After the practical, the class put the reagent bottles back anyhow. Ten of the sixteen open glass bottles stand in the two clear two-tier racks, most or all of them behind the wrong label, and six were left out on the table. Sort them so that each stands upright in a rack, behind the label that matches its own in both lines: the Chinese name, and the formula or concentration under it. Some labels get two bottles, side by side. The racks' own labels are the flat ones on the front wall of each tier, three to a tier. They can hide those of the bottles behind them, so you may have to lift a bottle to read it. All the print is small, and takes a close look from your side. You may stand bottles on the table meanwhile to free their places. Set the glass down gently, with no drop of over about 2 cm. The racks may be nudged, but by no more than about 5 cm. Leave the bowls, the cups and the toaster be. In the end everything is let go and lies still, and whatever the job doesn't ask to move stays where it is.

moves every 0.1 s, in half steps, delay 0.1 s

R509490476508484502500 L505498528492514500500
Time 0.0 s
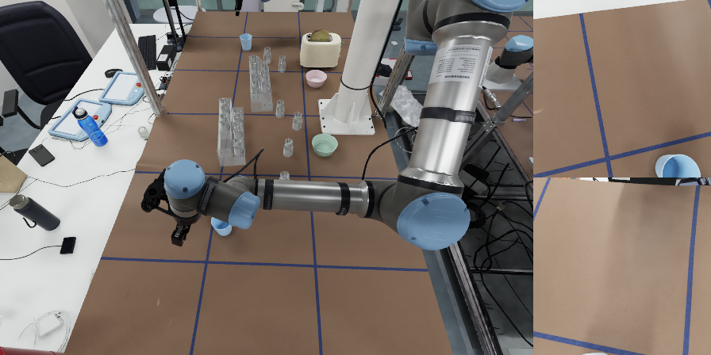C555 R450705709472595489487508599088 L442686337478596515528491596087

R518480451518470503500 L510496556482530503500
R531468417530448505500 L518492593470550505500
R542458390540434506500 L523490621460566506500
R549454372546422508500 L526488643454578506495
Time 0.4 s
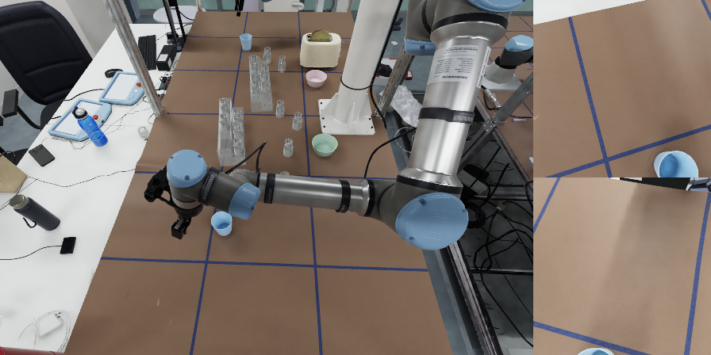C555 R451703704472596492477502597088 L442685343478597512538497593087

R553450362550414508500 L528488657448586506495
R555452358552412508494 L530490661448588506493
R555454358552412508494 L530492661448588508490
R555458360550412508491 L530494659448586508495
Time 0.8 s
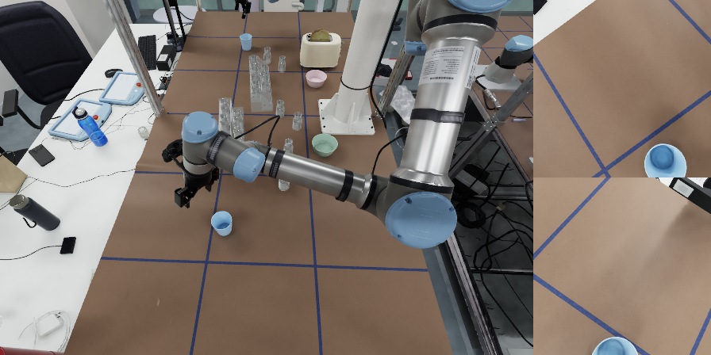C555 R457697688470595501446482582088 L445684361478597499566516573083

R553460362550414508490 L530494657450584508500
R553464362550414508494 L528496655450584508495
R553466362550414510495 L528498657450584506500
R553470362550414510500 L526498659450584506500
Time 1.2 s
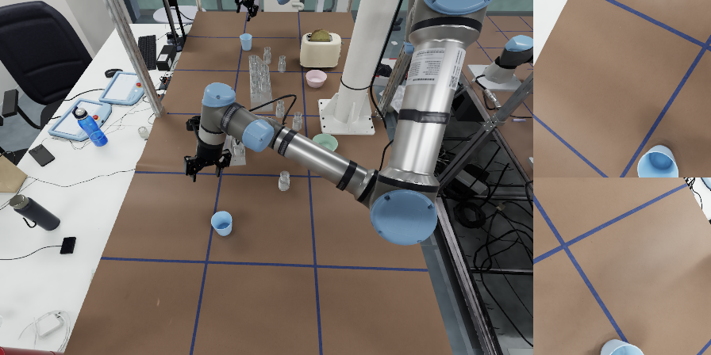C555 R463693671465593509422465552078 L449683380472595487586530541077

R553472362550414510500 L526500659450584506500
R551476362550416508500 L526502659450584508495
R551478362550416508500 L526504661450584508495
R553482360550416508494 L526506667448584510493
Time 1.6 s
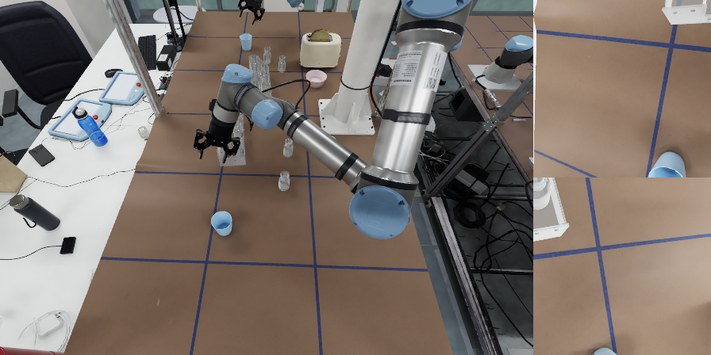C555 R469690655457589515412455513076 L452684398464591479593537502075

R552484356550416510494 L529508673448584512490
R554488350553418512491 L529510679449582514494
R556490344553418514490 L531512685449582514495
R558494340555420516494 L531516689449582514494
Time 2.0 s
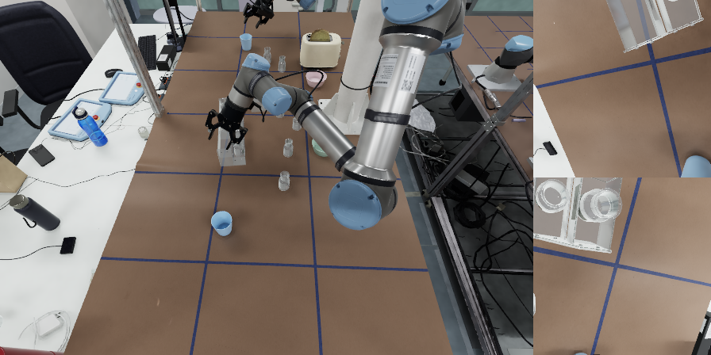C555 R476688638448584517416453473071 L455685419452584475585537462068

R558496338555420516495 L531518689449582514500
R560500338555420516495 L531522689449582514495
R560502340555420516500 L533524689449582514495
R560508340555418516495 L533526689451582516494
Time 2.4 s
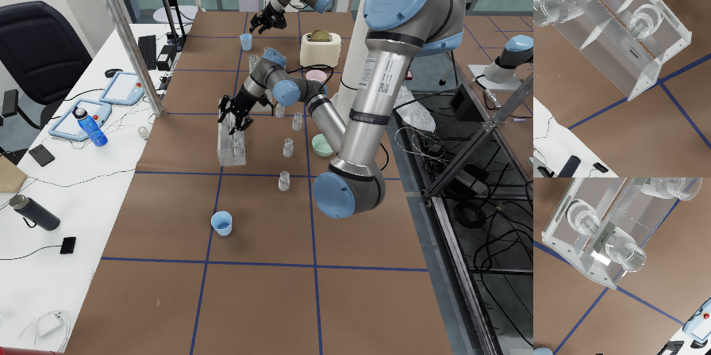C555 R482688619437576516434459437065 L458687441439575477564530429063

R560512340555418516495 L533530689451582516494
R560516340555418516495 L531532685451580514494
R560520338555420516495 L531532679453578514494
R558526342553422516495 L526530655458568512495
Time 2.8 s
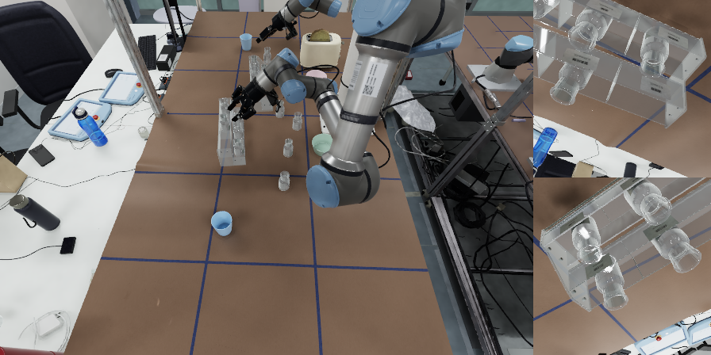C555 R489690599428569509463473411060 L462691463428567485534515407058

R556528346551424516495 L523526633464558511495
R549526366545434514500 L515516585476536507500
R544524386539444513500 L510508546488518504500
R527516427524464507500 L505504520494508502500
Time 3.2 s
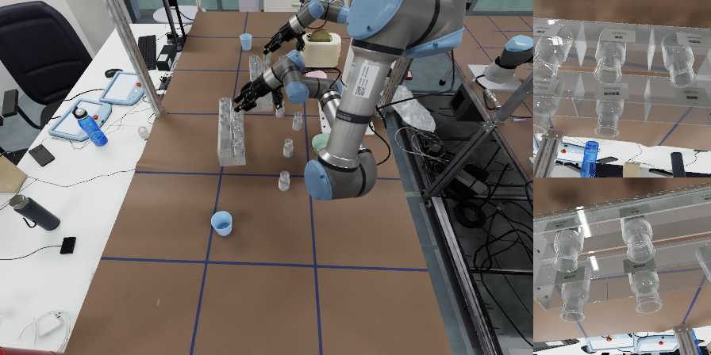C555 R496693581422563500494492400055 L465694480422562493510502400053

R515508461512482504500 L502500506
R507504484504492502500
R502500494
hold
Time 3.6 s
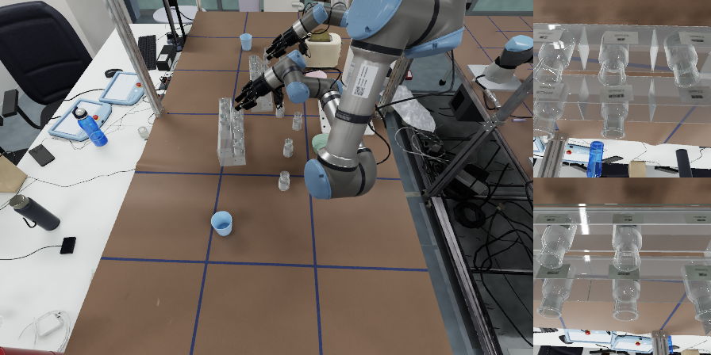C555 R498694575421561496506500400055 L465694481422562494507500400053

hold
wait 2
L498534510501500484500
L497566520503498468500
L495608532504498450500
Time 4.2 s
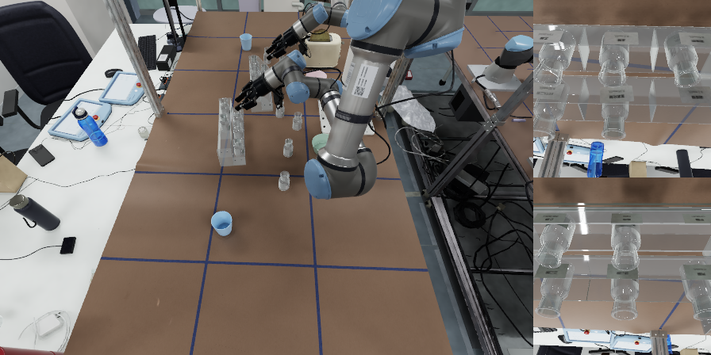C555 R498694575421561495506500400055 L465695481423563494507500400053

L496636540506498436500
L496636542506498436500
L496628540506498438500
L497584528504500458500
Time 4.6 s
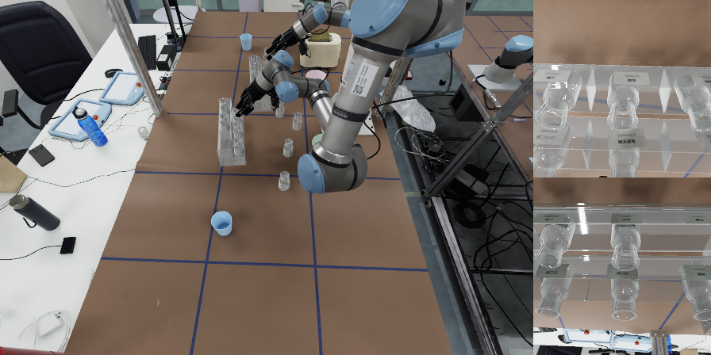C555 R498694575421561495506500400055 L465708485437577495508500400053

L499546514503500478500
L498518506502500490500
L498504502
hold
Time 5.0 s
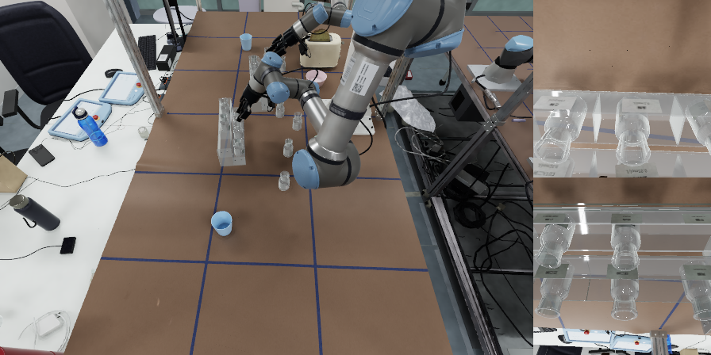C555 R498694575421561495506500400055 L465718488450587496508500400053

hold
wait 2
L484526499
L470552499
L466574499
